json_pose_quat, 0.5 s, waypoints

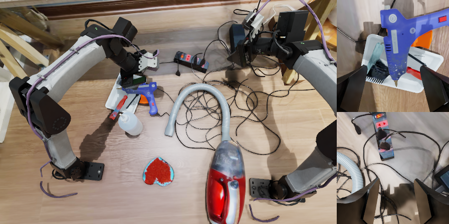R 508 -203 167, 46 72 -52, 84 -54 0, 57. L 393 193 117, 4 -36 -93, -99 -11 0, 86. Camera 58 -3 720, 31 7 -95, 9 -99 -4
{"right": {"position": [0.508, -0.203, 0.167], "rotation": [0.236, -0.763, -0.418, -0.432], "gripper": 0.057}, "left": {"position": [0.393, 0.193, 0.117], "rotation": [0.122, 0.733, -0.654, 0.138], "gripper": 0.086}}

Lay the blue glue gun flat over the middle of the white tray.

{"right": {"position": [0.508, -0.205, 0.158], "rotation": [0.240, -0.761, -0.422, -0.430], "gripper": 0.058}, "left": {"position": [0.389, 0.205, 0.116], "rotation": [0.117, 0.736, -0.656, 0.119], "gripper": 0.087}}
